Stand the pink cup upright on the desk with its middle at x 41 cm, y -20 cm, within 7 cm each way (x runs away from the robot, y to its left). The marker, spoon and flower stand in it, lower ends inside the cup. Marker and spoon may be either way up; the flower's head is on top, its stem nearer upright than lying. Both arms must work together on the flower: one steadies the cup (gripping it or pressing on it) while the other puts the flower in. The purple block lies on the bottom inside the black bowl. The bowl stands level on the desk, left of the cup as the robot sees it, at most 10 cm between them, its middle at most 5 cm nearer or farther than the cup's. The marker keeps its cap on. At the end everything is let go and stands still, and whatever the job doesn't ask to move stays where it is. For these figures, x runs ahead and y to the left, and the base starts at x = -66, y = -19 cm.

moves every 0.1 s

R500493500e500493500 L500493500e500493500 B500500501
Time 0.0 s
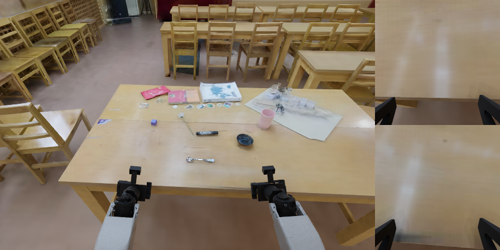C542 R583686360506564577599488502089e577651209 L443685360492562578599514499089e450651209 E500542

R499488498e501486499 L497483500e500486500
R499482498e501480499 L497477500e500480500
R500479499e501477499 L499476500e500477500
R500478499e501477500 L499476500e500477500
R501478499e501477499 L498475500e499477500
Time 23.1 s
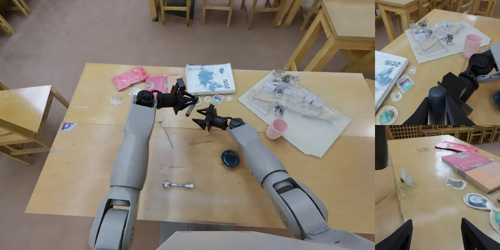C563 R506708370412523541543500591052e570642253 L507666366590531530532496405019e457646241 E500563

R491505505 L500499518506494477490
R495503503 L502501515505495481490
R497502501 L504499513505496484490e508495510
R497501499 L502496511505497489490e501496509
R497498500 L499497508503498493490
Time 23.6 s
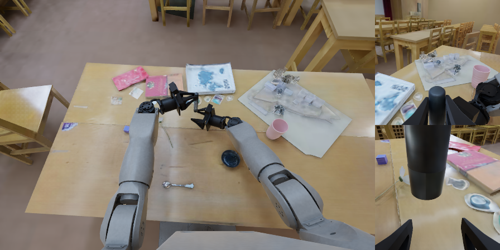C563 R505710371411523540541500591052e568640258 L508668371593502538538494408019e463645244 E500563

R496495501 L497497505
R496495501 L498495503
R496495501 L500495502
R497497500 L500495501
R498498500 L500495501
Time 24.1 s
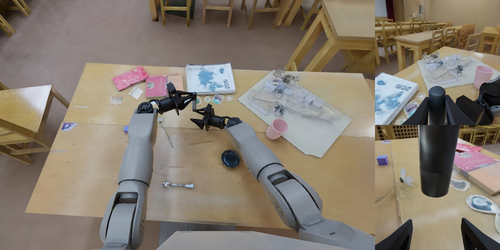C563 R504710371411522540541500591052e567640258 L506668372592501539539493408019e463645245 E500563

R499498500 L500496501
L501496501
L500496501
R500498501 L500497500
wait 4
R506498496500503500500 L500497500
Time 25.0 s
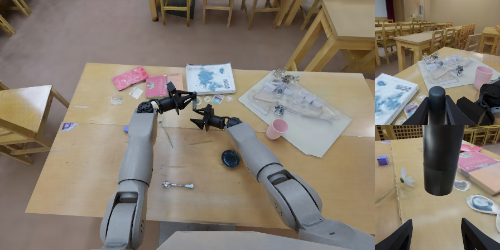C563 R504710371411522540541500591052e568640257 L506668372592500539539494408019e463645245 E500563

R512498493500506500500 L500495500
R521499486500510500506 L500489500
R525507482498509499506 L500490500
R532509477498510498500 L500489500e492499498
R524505484499508498500 L500494500e491499498
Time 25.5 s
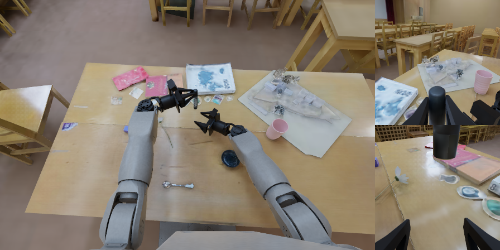C563 R512709366418521554555500584057e573646242 L508664372592499538538494408019e463645245 E500563

R526498484501510499507 L498491499
R527502482499511500507 L495493501
R533497480500514500500 L496490500
R531500481499512499500 L497493500
R534504473499514499507 L498494500
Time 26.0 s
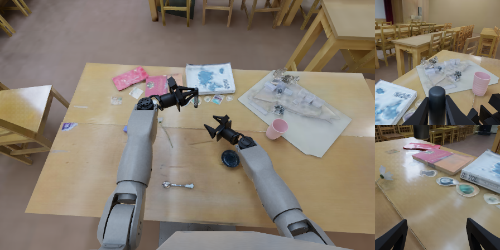C563 R526707360432521570572500570065e577650224 L508661372593500538538494408019e461645244 E500563

R529503478499512499507 L497497501
R533500474499514500500 L497496500e492499499
R527502480499511500500 L497496500e492499499
R537497477500515500506 L496497500
R527500482499511499506 L498499500
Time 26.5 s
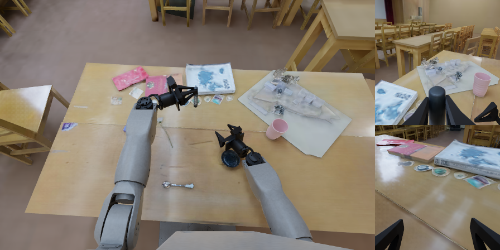C563 R542707350450521584586500551073e579651206 L507660372592500538538494408019e460645244 E500563

R535496477500515500500
R550500474499517500506
R560497471499518500505
R561501473498515500506
R562500478499513500500
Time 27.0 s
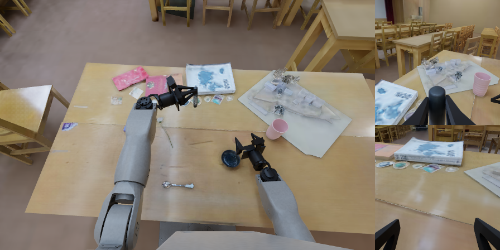C563 R569708339475523594597501525080e580649190 L507660372592500538538494408019e459645244 E500563

R563497483500511500505
R566495486500511499500
R566493489500511499505
R563495489500510499500
R551497493500508499500
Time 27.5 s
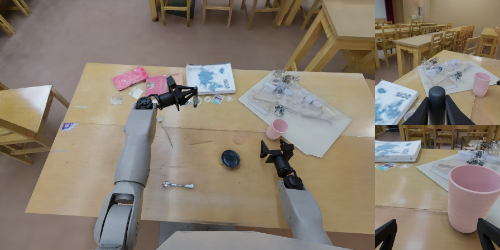C563 R600705334493522597600501507086e585647185 L507660372592500538538494408019e459645244 E500563

R542498497500507499500
R527500501500504500500
R514500504500502500500 Le495498500
R506500504 Le495498500
R503498503
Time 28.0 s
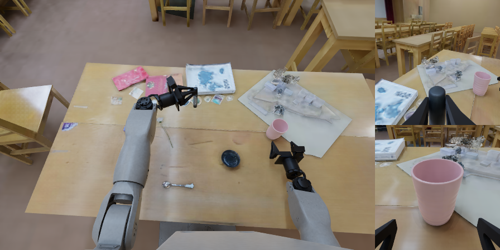C563 R610707333499523597600501501086e587647185 L507660372592500538538494408019e458645244 E500563

R502496503
R502497501 L501498500
R501497501 L501498500
R501497501
R501498501
hold
L500498500
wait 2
R500500504
R499500508
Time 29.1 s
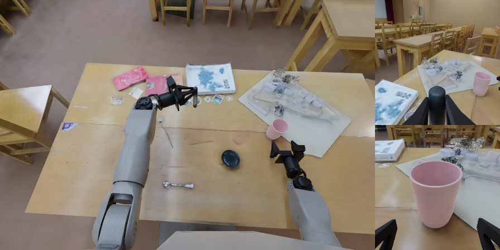C563 R611707334499523597600501501086e587647187 L507660372592500539538494408019e458645244 E500563

R498502518
R498503525
R498503530
R499502531
R500503528
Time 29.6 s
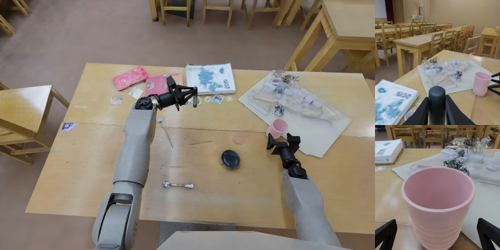C563 R610710346499523597600501501086e587649198 L507660372592500539538494408019e458645244 E500563

R500503524
R500502517
R500501512
R500500505500500499467
R499500501500500499467
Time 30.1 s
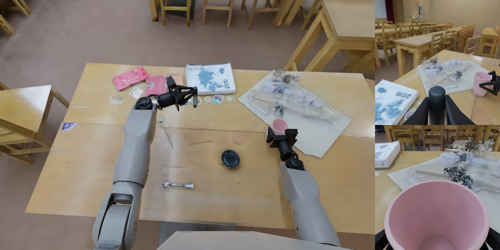C563 R610710354499522598600501500074e586650206 L507660372592500539539494408019e458645244 E500563

R499500499500500500479
R499499500500500500480
R499499499500500500480
R497495499500499500490
R496491500
R484487503500495500490
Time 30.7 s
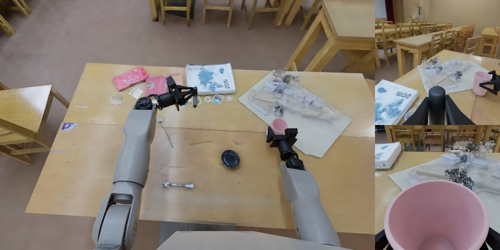C563 R609708354498522598600501501074e587650205 L507660372592500539539494408019e458645244 E500563

R472485505500491500490
R454487509500485500490
R444490511500483499490
R437494512500481499490
R434493516501480500490
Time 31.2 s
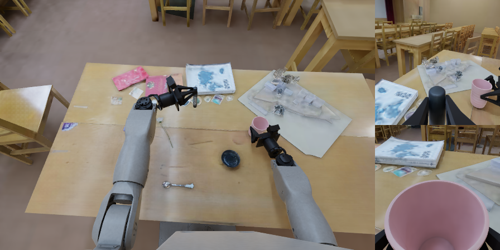C563 R582707356471524593596501529074e587650206 L507660372592500539539494408019e458645244 E500563

R435492519501479500490
R437491519501479500490
R437493518501480500490
R436494517501480499490
R434494517501480500490
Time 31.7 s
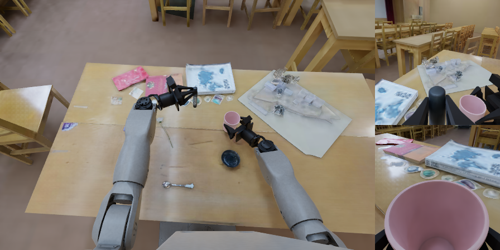C563 R548706362439524576578501563074e585649221 L507660372592500539539494408019e458645244 E500563

R434492518502480500490
R433491520502480500490
R430491519501479501490
R435492519501481501490
R440493519501483501490
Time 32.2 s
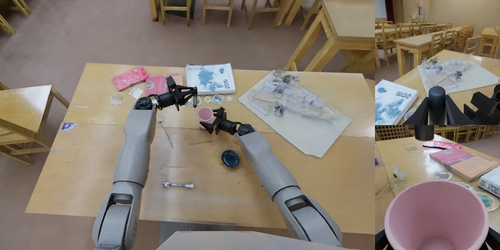C563 R516706367416523549551501586074e577646243 L507660372592500539539494408019e458645244 E500563

R455497515501488501490
R467501512501492500490
R483505507501496500490
R493509503
R497510498
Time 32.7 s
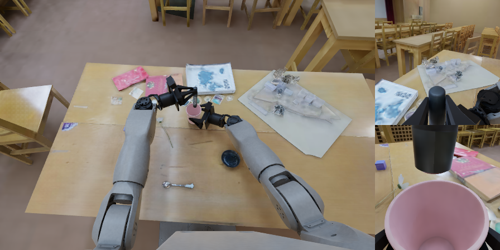C563 R504706372411521541542499591074e568640257 L507660372592500539539494408019e458645244 E500563

R498507497
R498501500
hold
R498500499
R498501498
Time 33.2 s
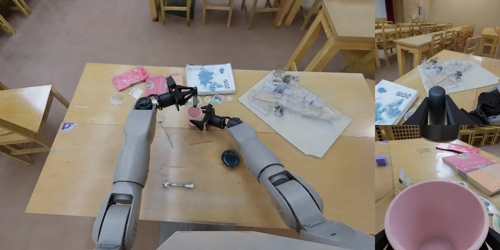C563 R505710371411522541542499591074e568640258 L507660372592500539539494408019e458645244 E500563

R498500498
R498500498
hold
R499498500
R499498500
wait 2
L498503501
L497507501
L495516501
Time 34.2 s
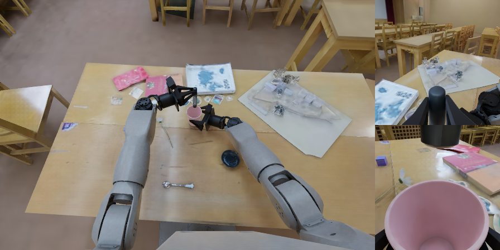C563 R505710371411522541542500591074e568640258 L506662372592500539539494408019e458645244 E500563

L493526500
L493532501
L495534501
L497535502
L499534502
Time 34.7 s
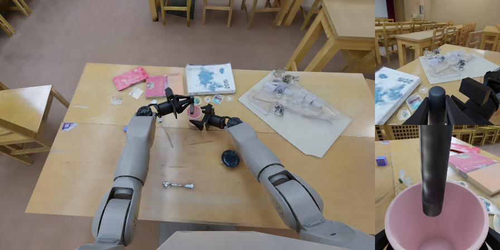C563 R505710371411522541542500591074e568640258 L503678372592500539539494408019e458644248 E500563

L501530504498500499490
L501526505496500499490
L502521507495500498490
L502517508495500497490
L502516508495500497490
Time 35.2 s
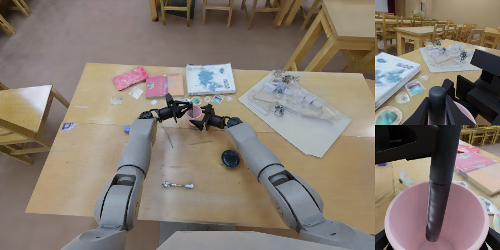C563 R505710371411522541542500591074e568640258 L502690374592501540539488409019e459640256 E500563

L502515508495500498490
L502510506496500498518
L502505504498500498518
L502501502499500499516
L503500500
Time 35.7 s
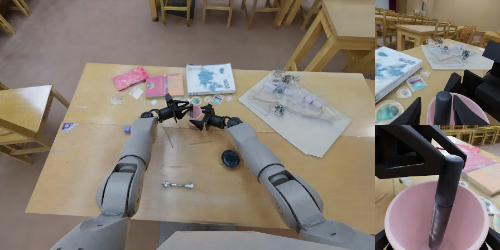C563 R505710371411522541542500591074e568640258 L502695377592501540540482410035e460636264 E500563

L499497498
L495495497
L487491492499501502500
L480491487499502503500
L480496473498504509500
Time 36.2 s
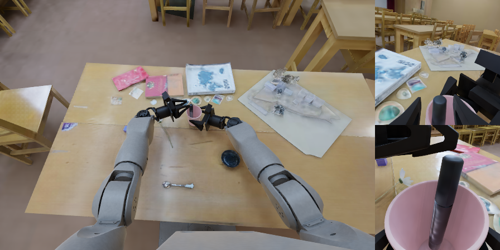C563 R505710371411522541542500591074e568640258 L498691374592503538538482409035e456640257 E500563

L483502462496507515500
L494511446495510522500e465518444
L500519438494511526500
L503521433494512528500
L502520435495512528500
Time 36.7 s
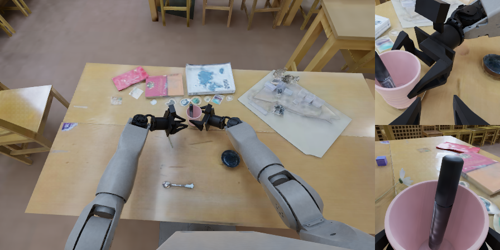C563 R505710371411522541542500591074e568640258 L498697348588544519527487405035e441646233 E500563

L503518436496512528500
L504517438497511528500
L503516439499511528505
L504516439499511529505
L503516440499510529500
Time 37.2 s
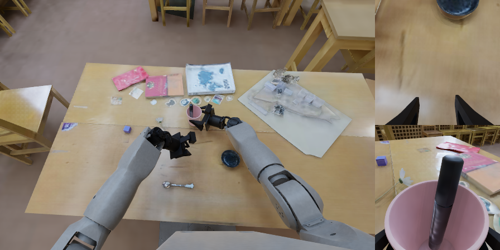C563 R505710371411522541542500591074e568640258 L501706320561579503514492401039e429646219 E500563

L503514444500510528500
L502511449502510528500
L501511452503509529500
L502508461503508525500
L502504473504506521500
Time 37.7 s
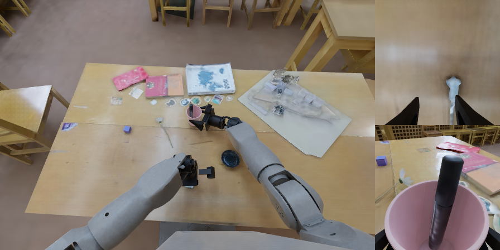C563 R505710371411522541542500591074e568640258 L504715289512599497498497400039e422643216 E500563

L500501486503504514500
L498499494503502509500e512504492
L498498500502501504500e512504488
L504499497
L509500489497501499500
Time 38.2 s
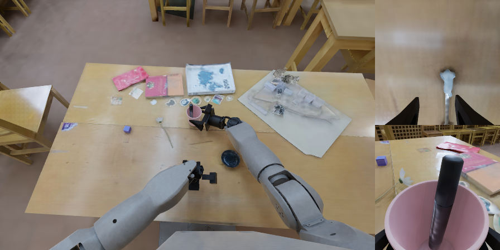C563 R505710371411522541542500591074e568640258 L503716287500600500495500400039e424644216 E500563

L503499498
L501498502
L500498502
L500499501
hold
hold
